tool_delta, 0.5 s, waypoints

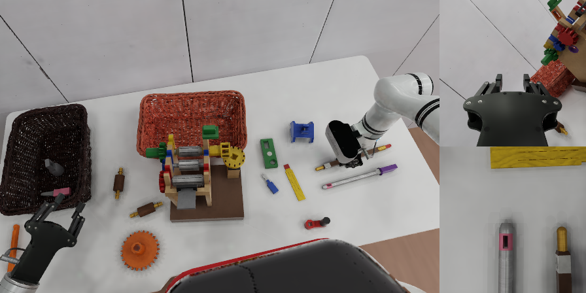R 346 775 347, 0 100 1, -31 0 95, 12. L -282 550 153, 40 -10 91, 68 69 -22, 34. Camera 792, 0 89 45, 100 0 0

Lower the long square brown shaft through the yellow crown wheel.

R501501500500500500488 L500500500500500500501
